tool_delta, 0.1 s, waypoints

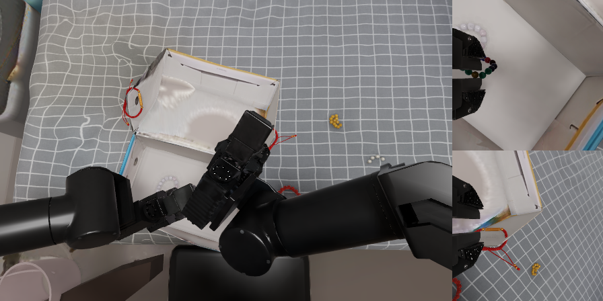R 34 600 143, 32 78 53, 82 5 -57, 18. L -166 762 8, 18 97 16, 41 7 -91, 11. Camera 868, -5 98 20, 100 5 0

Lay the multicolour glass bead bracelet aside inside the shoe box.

R515518488498501502501 L509501494501500499489
